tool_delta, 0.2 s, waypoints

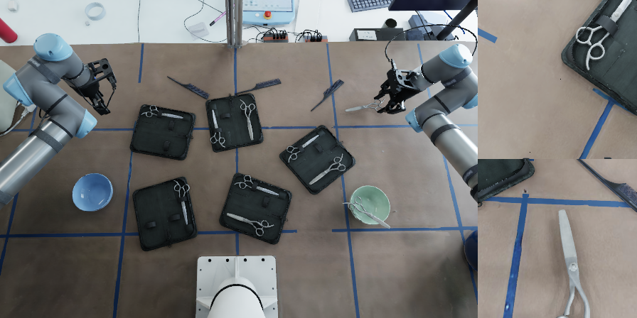R 555 1003 533, -34 94 -3, -7 1 100, 57. L -479 930 492, 0 100 0, 46 0 -89, 72. Camera 1041, 1 96 29, 100 -1 0

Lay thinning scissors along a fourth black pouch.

R500500499499501501492 L500500500500500500501
